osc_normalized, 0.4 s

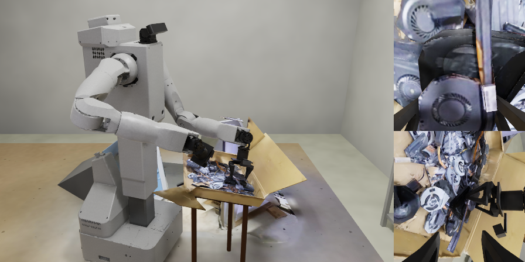R 501 -231 220, 9 72 -69, 35 62 70, 44. L 612 -49 65, -6 -33 -94, -89 -40 19, 74. Camera 961 -1655 914, -32 88 -34, 94 34 0

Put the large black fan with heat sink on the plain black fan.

[0.000, 0.000, 0.000, 0.000, 0.000, 0.000, 0.03, 0.004, 0.003, 0.002, 0.003, 0.008, 0.007, -0.98]
